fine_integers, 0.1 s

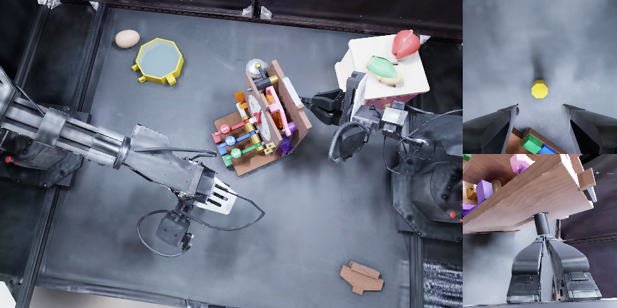R 141 -132 141, 31 87 -38, 56 16 81, 0. L -63 59 61, 0 1 -100, 31 95 1, 48. Camera -128 -18 718, 23 4 -97, 13 -99 -1
14080,-13177,14091,-10363,-23241,-16957,0,-6254,5872,6082,4850,31034,161,4798

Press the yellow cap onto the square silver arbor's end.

14073,-13232,13840,-10386,-23323,-16902,0,-6656,6018,5895,4934,31071,164,4938
